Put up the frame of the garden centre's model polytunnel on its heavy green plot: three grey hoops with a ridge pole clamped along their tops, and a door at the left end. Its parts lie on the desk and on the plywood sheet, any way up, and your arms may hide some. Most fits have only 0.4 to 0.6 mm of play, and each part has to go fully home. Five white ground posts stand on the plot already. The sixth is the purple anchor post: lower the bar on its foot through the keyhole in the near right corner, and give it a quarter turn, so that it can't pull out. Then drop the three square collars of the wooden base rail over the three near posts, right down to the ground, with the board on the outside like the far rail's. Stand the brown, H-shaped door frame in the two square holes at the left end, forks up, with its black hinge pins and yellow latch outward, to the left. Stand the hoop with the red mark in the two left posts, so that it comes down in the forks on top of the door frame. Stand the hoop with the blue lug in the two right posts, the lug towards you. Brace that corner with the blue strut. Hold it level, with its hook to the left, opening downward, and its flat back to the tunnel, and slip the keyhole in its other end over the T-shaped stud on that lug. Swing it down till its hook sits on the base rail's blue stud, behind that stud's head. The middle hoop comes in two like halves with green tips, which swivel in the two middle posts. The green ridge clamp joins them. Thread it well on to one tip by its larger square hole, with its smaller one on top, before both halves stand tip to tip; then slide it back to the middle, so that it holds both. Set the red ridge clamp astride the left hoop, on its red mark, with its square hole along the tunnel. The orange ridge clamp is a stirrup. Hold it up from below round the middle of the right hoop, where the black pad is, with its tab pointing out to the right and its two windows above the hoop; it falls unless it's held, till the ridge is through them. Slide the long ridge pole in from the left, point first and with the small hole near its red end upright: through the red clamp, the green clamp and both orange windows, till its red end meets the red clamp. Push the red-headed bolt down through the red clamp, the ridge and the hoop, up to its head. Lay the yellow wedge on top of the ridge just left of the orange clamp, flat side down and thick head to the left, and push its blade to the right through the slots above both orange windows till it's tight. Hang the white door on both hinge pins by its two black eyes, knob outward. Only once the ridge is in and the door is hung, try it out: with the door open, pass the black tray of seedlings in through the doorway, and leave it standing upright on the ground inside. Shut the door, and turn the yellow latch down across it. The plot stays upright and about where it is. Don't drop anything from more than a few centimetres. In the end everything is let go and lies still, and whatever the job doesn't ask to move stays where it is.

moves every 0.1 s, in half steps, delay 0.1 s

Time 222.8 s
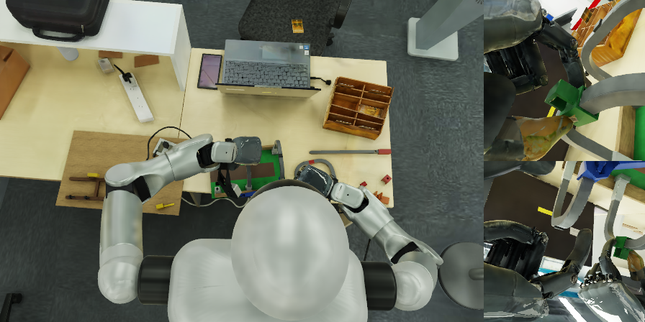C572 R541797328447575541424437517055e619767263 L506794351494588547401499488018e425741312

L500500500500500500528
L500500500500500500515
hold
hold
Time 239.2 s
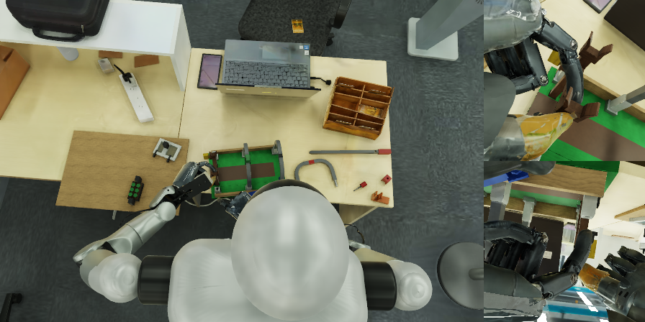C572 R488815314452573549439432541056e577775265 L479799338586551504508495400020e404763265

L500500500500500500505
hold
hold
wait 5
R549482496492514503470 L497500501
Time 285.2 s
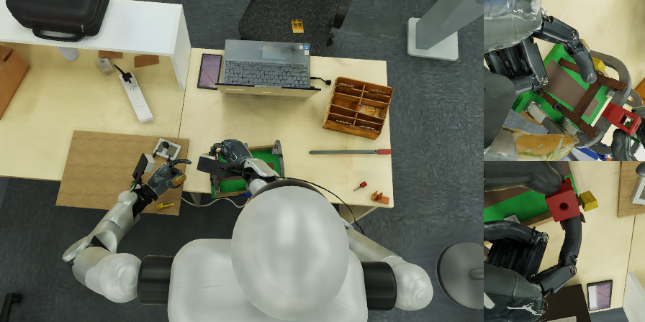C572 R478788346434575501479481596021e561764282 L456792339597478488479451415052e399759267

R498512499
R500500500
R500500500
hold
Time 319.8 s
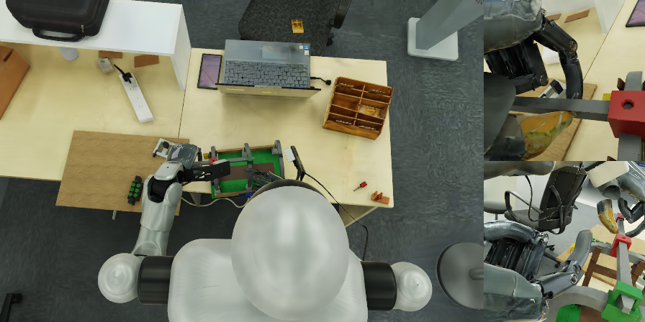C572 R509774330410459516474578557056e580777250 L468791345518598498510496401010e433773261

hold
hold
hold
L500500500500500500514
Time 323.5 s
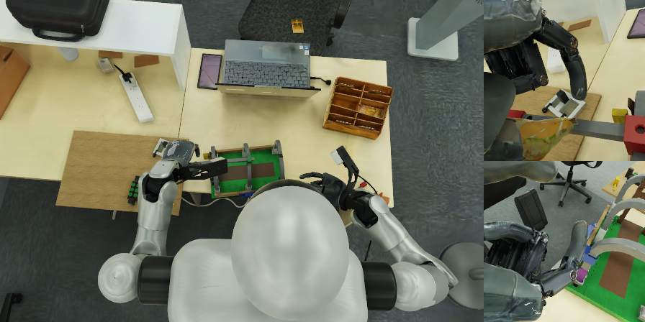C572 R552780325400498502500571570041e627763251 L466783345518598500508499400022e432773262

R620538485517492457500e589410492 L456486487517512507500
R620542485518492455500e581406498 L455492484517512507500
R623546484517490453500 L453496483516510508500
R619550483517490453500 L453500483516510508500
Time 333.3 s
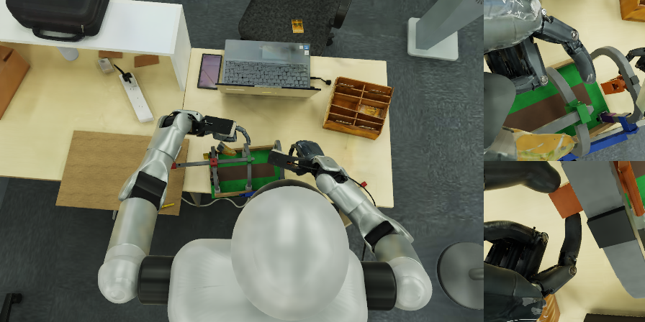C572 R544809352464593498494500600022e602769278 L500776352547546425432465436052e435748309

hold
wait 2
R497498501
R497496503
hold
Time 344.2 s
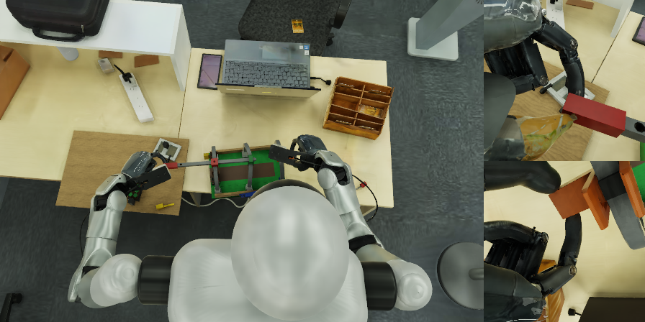C572 R544798352464593498494500600022e585774270 L439792343563577505508500400015e402763251

L500500500500500500490
L500500500
hold
L504500500
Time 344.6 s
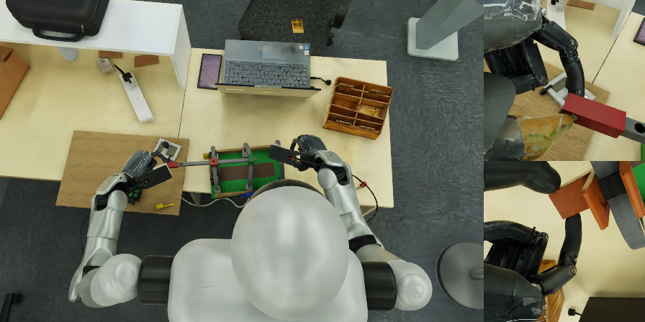C572 R544798352464593498494500600022e585774270 L440792343563578505509500400015e403763251

L504500500
L501498498
R499500497 L497496497
R500500496 L493496495501500498490
R501500496e481504488 L491496494
Re482502491 L496498494
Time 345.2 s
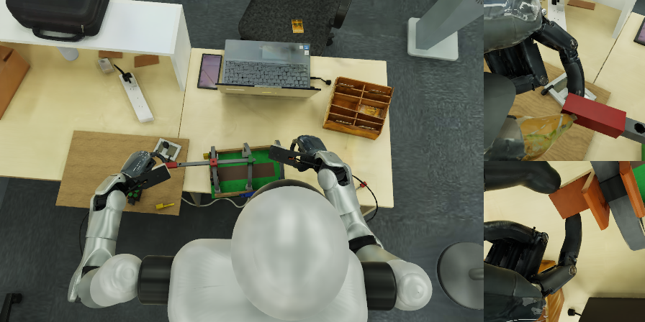C572 R544798352465594499494499600022e584774270 L439791343563577505509500400015e402763251

L501498498
hold
hold
hold
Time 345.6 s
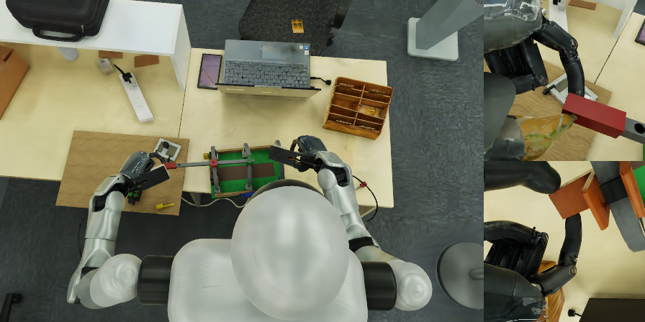C572 R544798352464593498494500600022e582774269 L438791343563577505509500400015e402763250

hold
L506498500
L511498500
L513500501501498498490
L512500503
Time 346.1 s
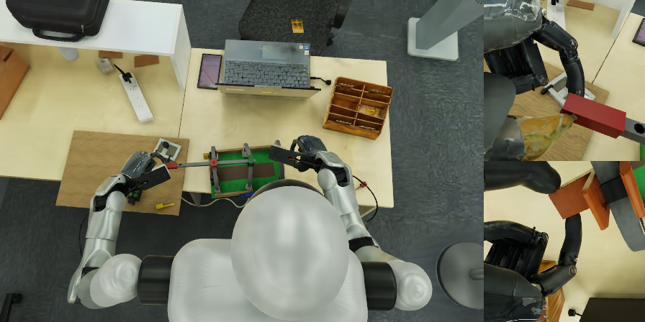C572 R544798352464593498494500600022e582774269 L439791343564577506509500400015e402763250

L513500501
L515500500
L500500500
L500500500500500500490
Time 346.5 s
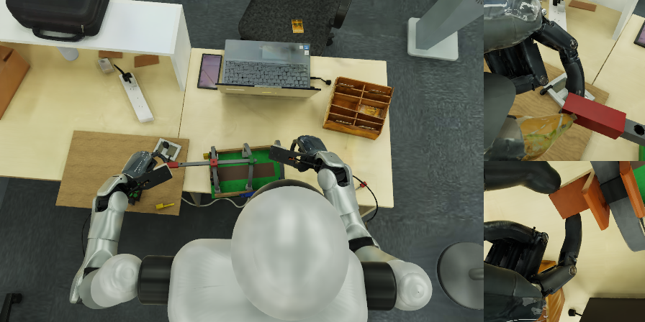C572 R544798352464593498494500600022e582774269 L440791343563577507510500401015e403764250

hold
hold
hold
hold
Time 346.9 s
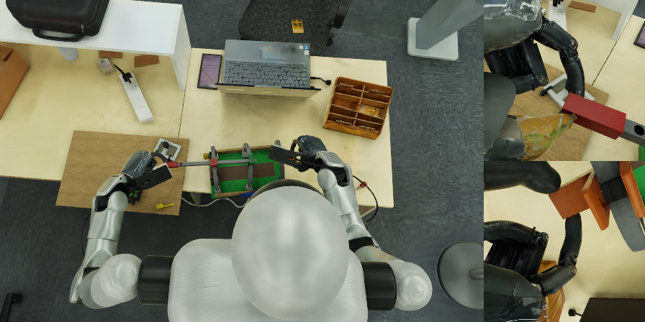C572 R544798352464593498494500600022e582774269 L440791343563577507510500401015e403764250

R499500497 L499502497
R500502496 L495502496
R500502496 L493502495500502500490
R500502496 L491502496
Re488502493 L493502497
Re489500496 L494502498
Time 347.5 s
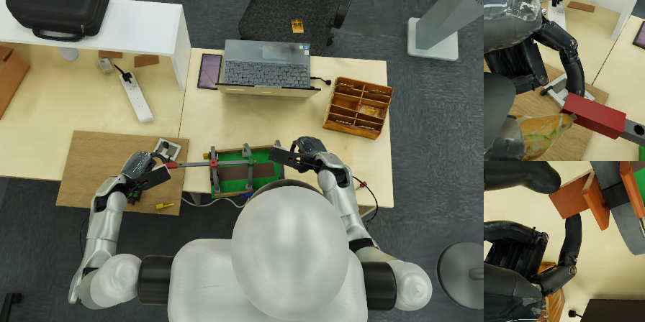C572 R544798351465593498494499600022e582774268 L439791343564577507509501400015e403763250

L496502499
hold
hold
hold
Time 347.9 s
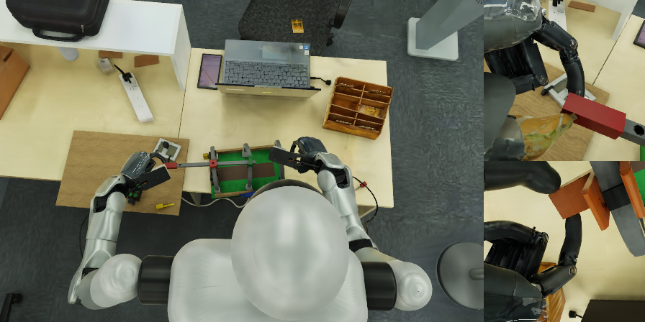C572 R544799351464593498494500600022e581775268 L439791343564577506509501400015e403763250

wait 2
L504502500
L508502501
L512500503
L514500501
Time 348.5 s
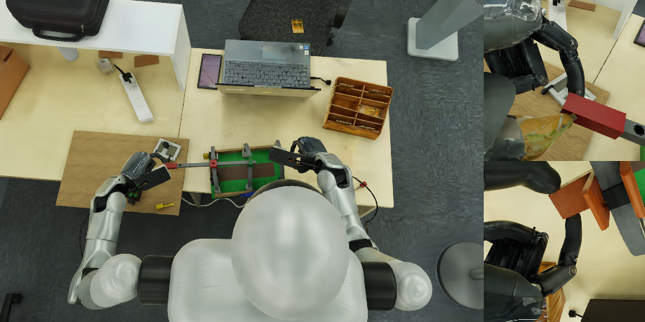C572 R544798351464593498494500600022e581775268 L439791343564577506509500400015e403763249

L516500502
L519498501
L500500500500500500490
L500500500
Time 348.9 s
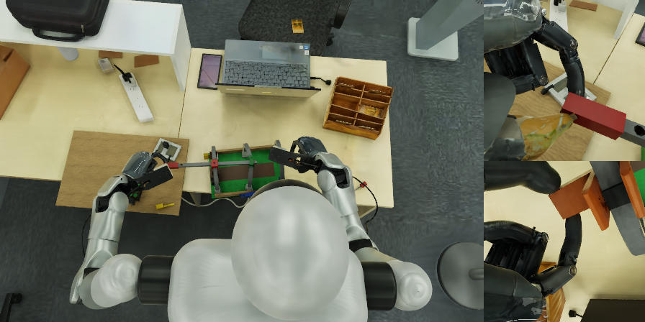C572 R544798351464593498494499600021e581775268 L440792343562578507511500401015e403764250

hold
L504498500
L504500500
L502498501
R499500502 L498496499
R501498503 L496496499
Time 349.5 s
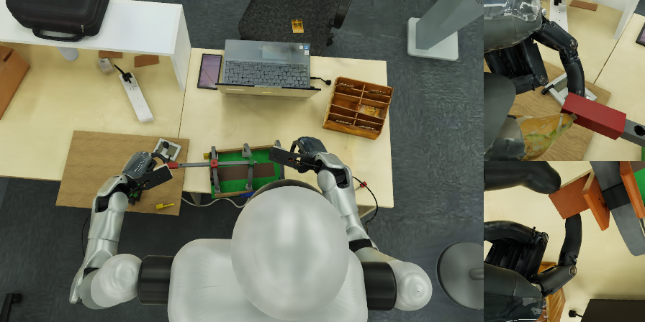C572 R544798351464593498494500600021e581775268 L440792343563578507511500401015e403764250

L496496499501502498490
L494494500
R499498502 L492496499
Re487500499 L494498500
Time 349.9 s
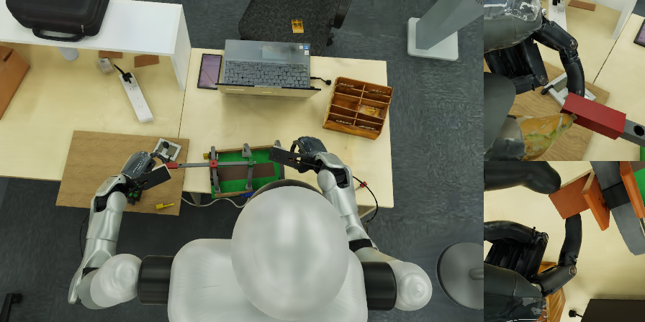C572 R544798351464593498494500600021e581775268 L439791343563577506509500400015e403763250

Re488500497
hold
hold
hold
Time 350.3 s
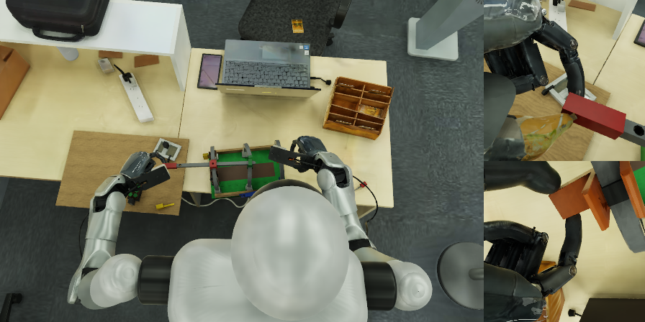C572 R543798351464593498494500600021e580774268 L439791343564577506509500400015e402763250

hold
hold
L504500501
L508500501
L512500503
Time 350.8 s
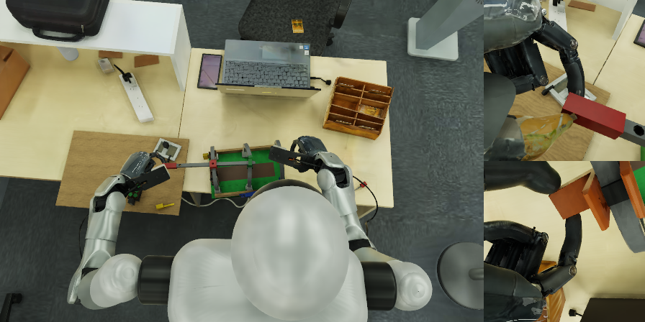C572 R544798351464593498494499600021e580774268 L439791343564577506509500400015e402763250

L516500502
L516500502
L500500500
L500500500500500500490
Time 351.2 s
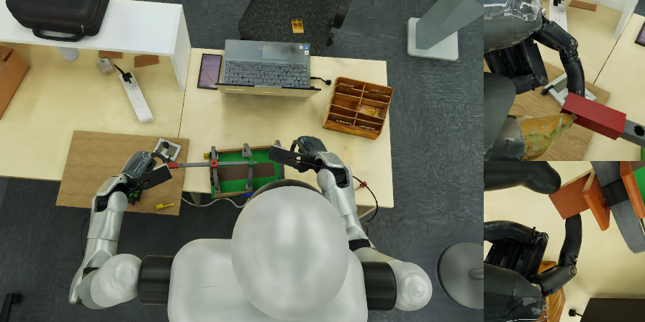C572 R544798351464593498494500600021e579774268 L440791343563578506510500401015e403764250

hold
hold
hold
hold
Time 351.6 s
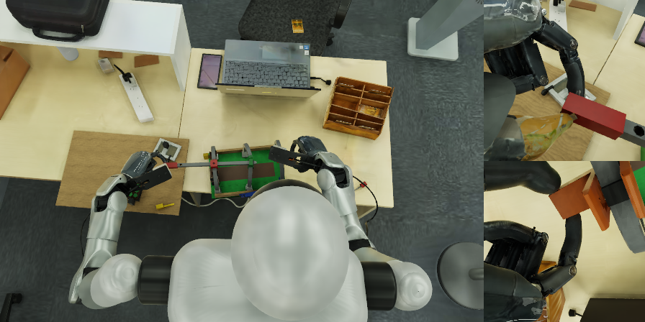C572 R544798351464593498494500600021e579774268 L439791343563578506510500401015e403763250

L500500500
L496502499
R501500498 L492502499501502498490
R501498496 L490502498
L492502499
L496502500
hold
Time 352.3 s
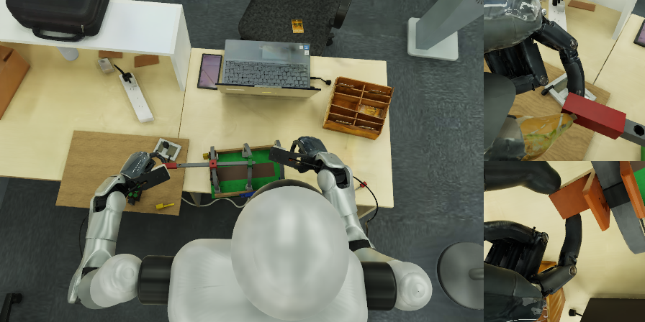C572 R544798351464593498494499600021e579775268 L439791343564577506509500400015e402763250

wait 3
L502500501
L506500500
L511500500
L514500501
L516500502
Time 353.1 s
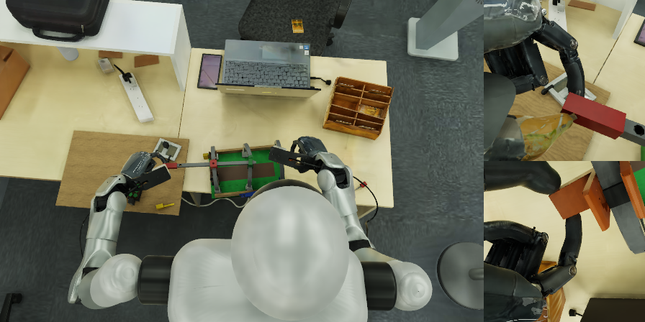C572 R544798351464593498494499600021e579775267 L439791343563577506509500400015e403763250

L513498501
L500500500
L500500500500500500490
hold
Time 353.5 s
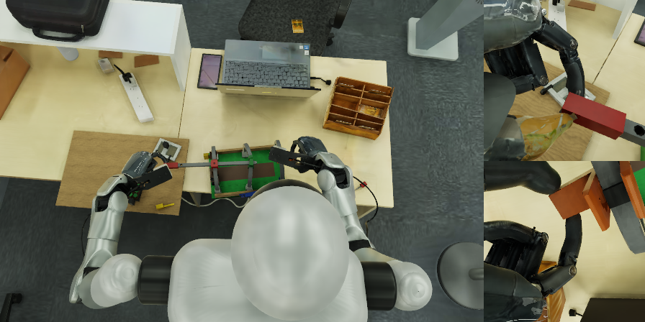C572 R544798351464593498494499600021e579775267 L440792343563577506510500400015e403764250

hold
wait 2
R499500502 L498498499
R499500504 L494498498
R498500506 L493498497501502498490
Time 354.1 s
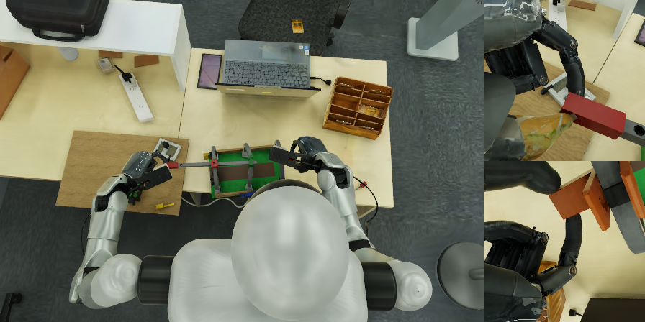C572 R544798351464593498494499600021e579775268 L440792343563578506510500400015e403764250

R499500508 L493498497
R498500506 L494500500
L496500500
hold
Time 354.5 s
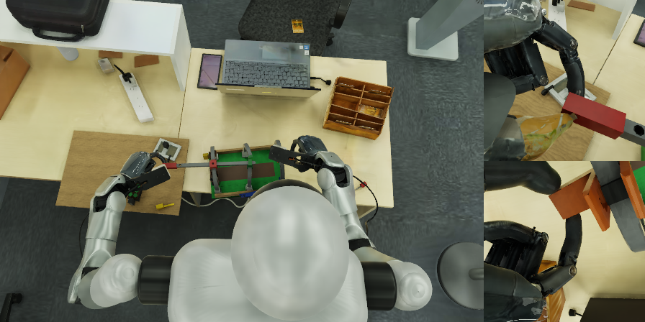C572 R544798351465594498494500600021e579774268 L439791343564577506509500400015e402763250

hold
L502500501
L506500500
L513500501
L514500501
L514500501
L517498500
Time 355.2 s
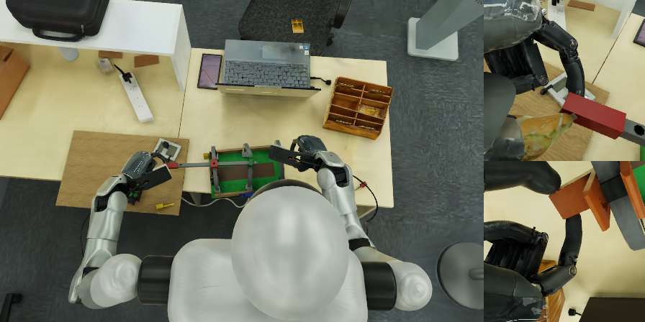C572 R543798352464593498494500600021e579774268 L440791343563577506509500400015e403763250

L500500500
L500500500500500500490
hold
hold
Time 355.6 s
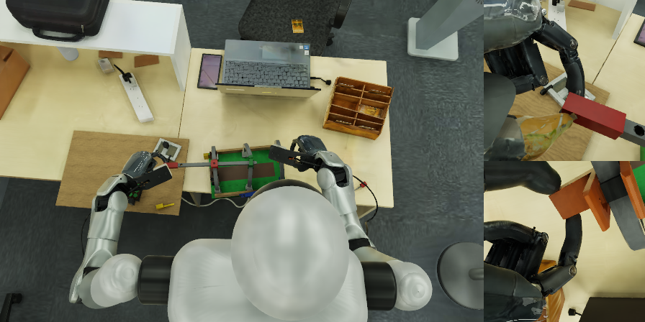C572 R543798352464593498494500600021e579774268 L440791343563578506510500400015e403764250

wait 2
R501502498 L500498500
L496498499
R501502496 L493496497501502498490
R501502496 L491496496
L492498499
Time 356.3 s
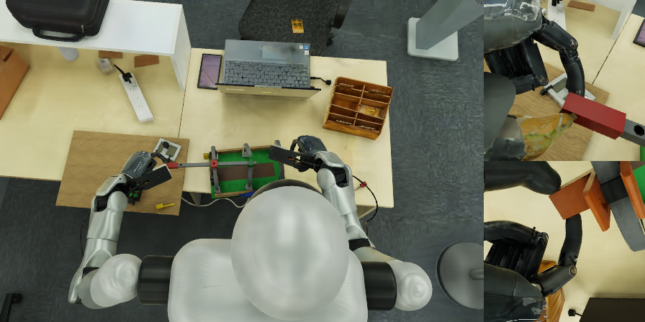C572 R543798352464593498494500600021e579774268 L439791343563577506509501400015e403763250

L496500500
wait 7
L504500501
L508500501
L513498501
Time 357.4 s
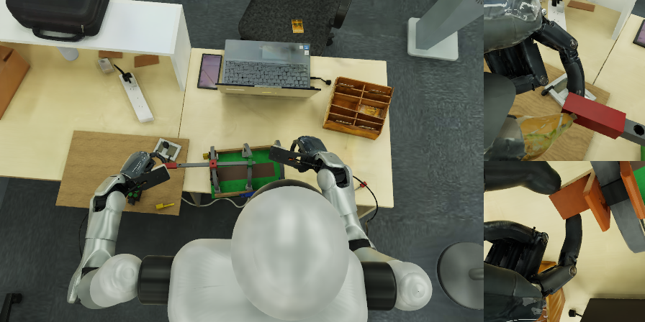C572 R544798351464593498494500600021e579774268 L439791343563577506509500400015e402763250

L514498501
L514500501
L517500500
L500500500
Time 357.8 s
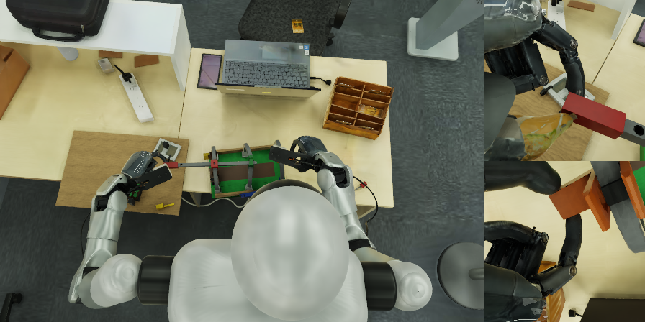C572 R544798351464593498494500600021e579774268 L440791343563578506509500400015e403763250

L500500500500500500490
hold
hold
hold
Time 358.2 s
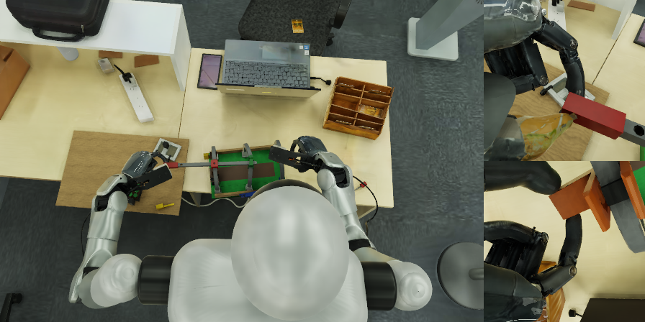C572 R544798351464593498494500600021e579774268 L440791343563578506509500400015e403764250

hold
L500498500
L496498499
L493498497501500498490
L491498496
L493500497
L496500500
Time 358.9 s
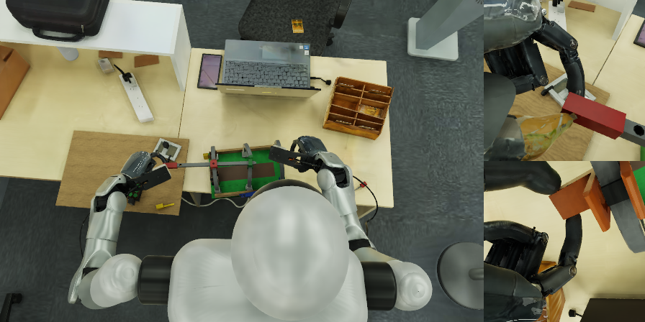C572 R544798351464593498494500600021e579774268 L439791343563577506509501400015e403763250

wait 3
L502500501
L508500501
L513500501
L514500501
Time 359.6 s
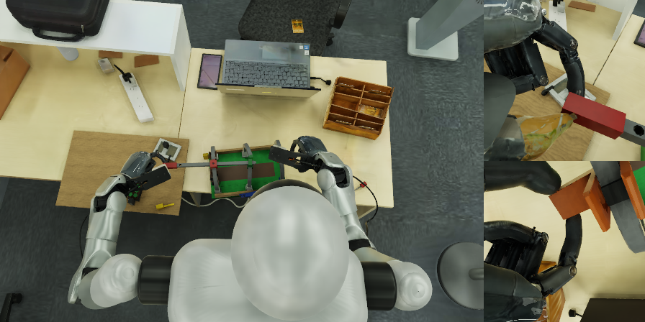C572 R544798351464593498494500600021e579774268 L439791343563577506509500400015e403763250

L514500501
L517500500
L500500500
L500500500500500500490
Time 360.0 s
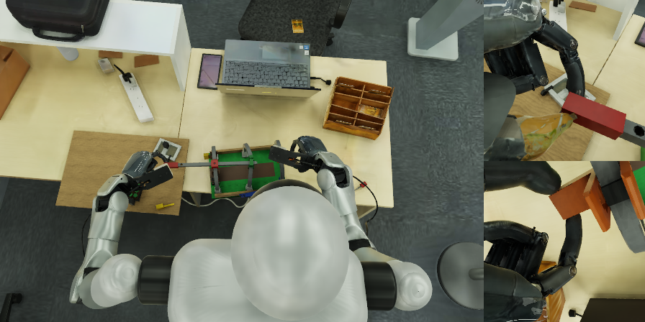C572 R544798351464593498494500600021e579774268 L440791343562578507510501401015e403764250

hold
hold
hold
hold
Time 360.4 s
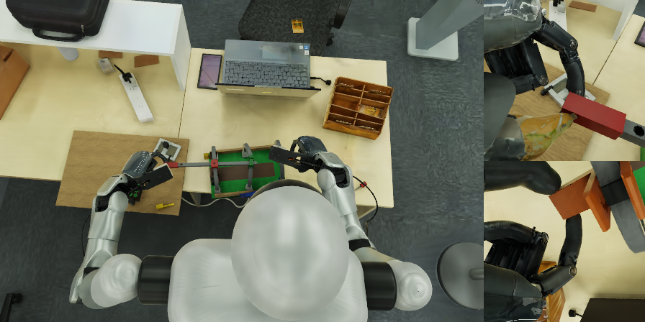C572 R544798351464593498494500600021e579774268 L440791343562578507510500401015e403764250

L498500499
L494498498501502498490
L493498497
L491500496499502497490
L494500498
L496500500
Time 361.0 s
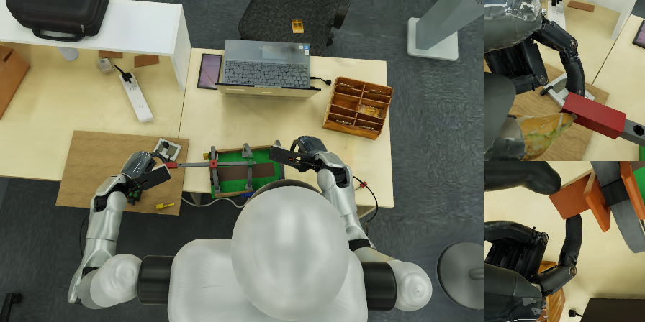C572 R544798351464593498494500600021e579774268 L439791343564577506509500400015e403763250

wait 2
L502500501
L506500500
L511500500
L514500501
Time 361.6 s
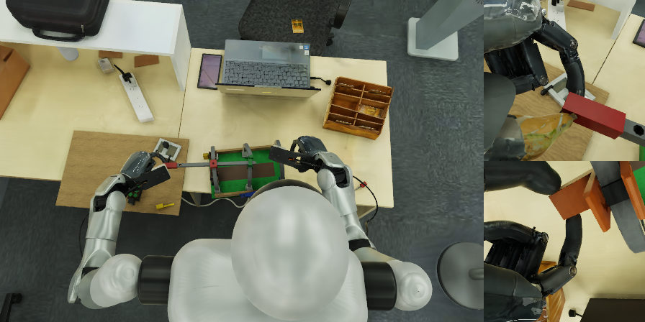C572 R544798351464593498494500600021e579774268 L439791343564577506509500400015e402763250

L514500501
L517500500
L500500500
L500500500500500500490
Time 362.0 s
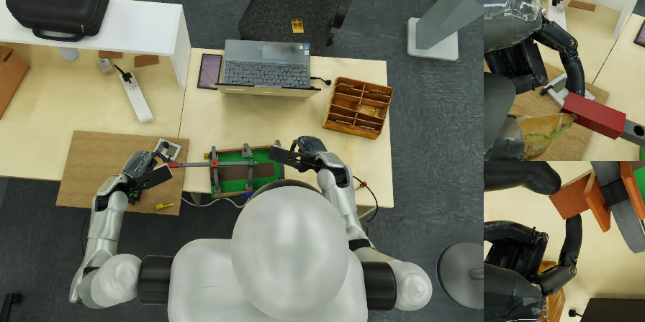C572 R544798351464593498494500600021e579774268 L440791343563577506510500400015e403764250

hold
hold
hold
hold
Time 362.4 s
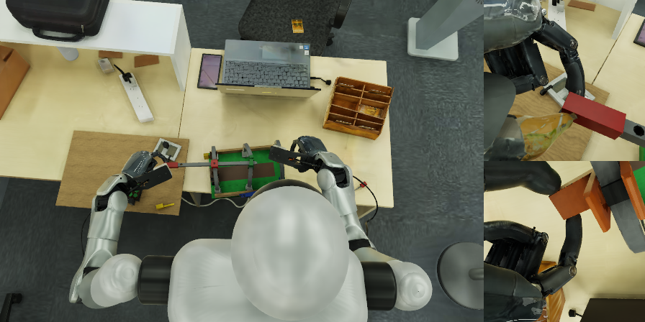C572 R544798351464593498494500600021e579774268 L440791343563577506510500400015e403764250

L498500499
L496500499
L493500497501500498490
L491500496
L492500499
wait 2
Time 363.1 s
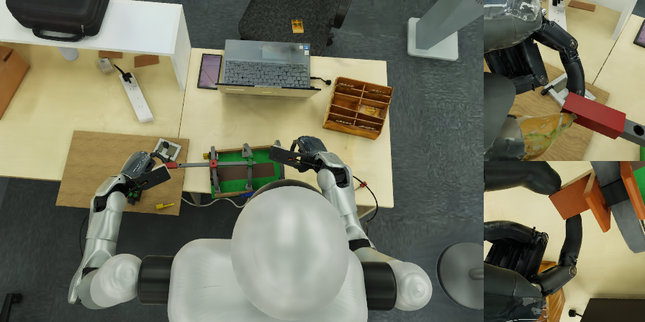C572 R544798351464593498494500600021e579774268 L439791343564577506509500400015e403763250

hold
L502500501
L508500501
L511500500
L514500501
L514500501
L517500500
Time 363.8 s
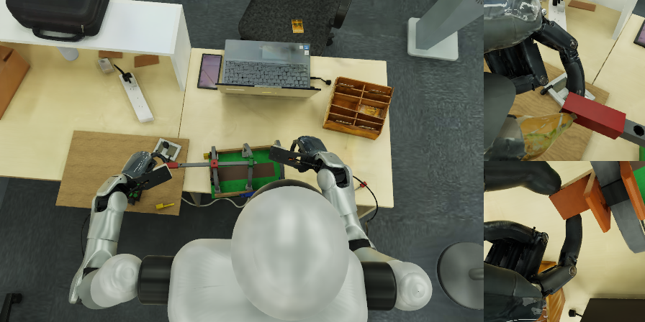C572 R544798351464593498494500600021e579774268 L440791343563577507510500401015e403764250

L500500500
L500500500500500500490
hold
hold
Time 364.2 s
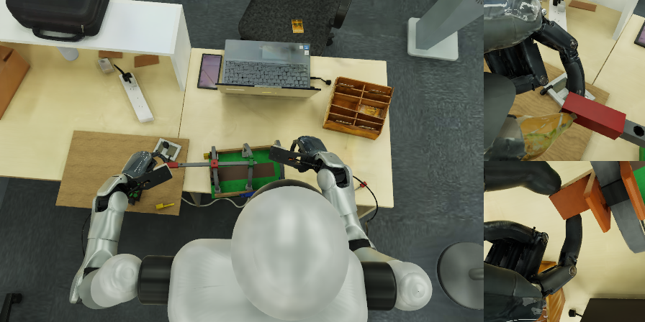C572 R544798351464593498494500600021e579774268 L440791343563577507510500401015e403764250

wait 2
L498500499
L496500499501502498490
L493500497
L491498496
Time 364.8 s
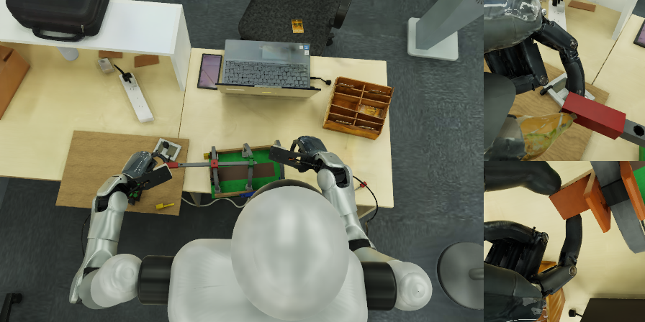C572 R544798351464593498494500600021e579774268 L440791343563577507510501400015e403764250

L493500497
hold
hold
hold
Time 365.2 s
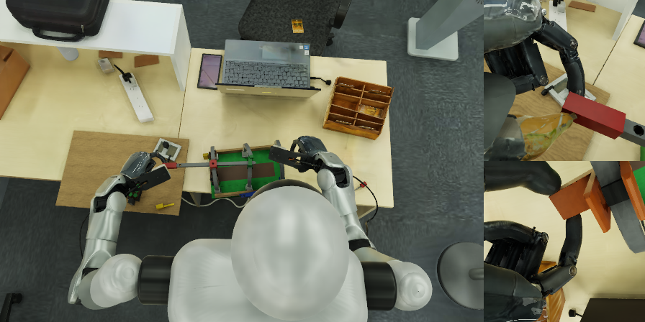C572 R544798351464593498494500600021e579774268 L439791343564577507510501400015e403763249

L498500499500502500507
hold
hold
hold
hold
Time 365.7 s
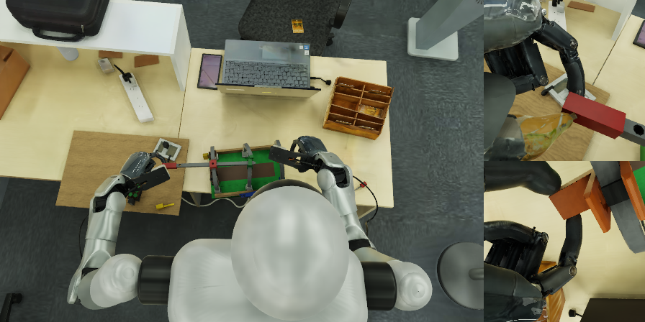C572 R544798351464593498494500600021e579774268 L439791343564577506509501400015e402763250

L499500502500500500514
hold
L500500500500500500494
L500500500500500500490
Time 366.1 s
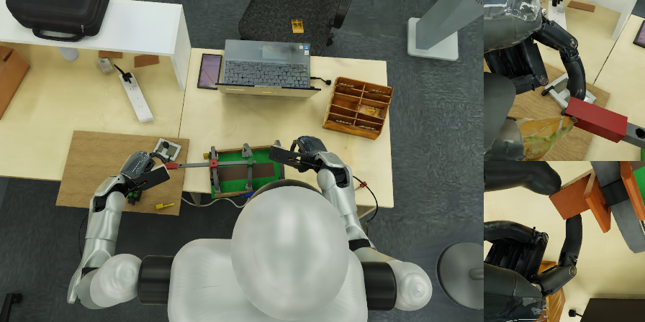C572 R544798351464593498494500600021e579774268 L439791343564577506509501400019e402763250

L500500500500500500495
hold
hold
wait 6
L500500500500500500520
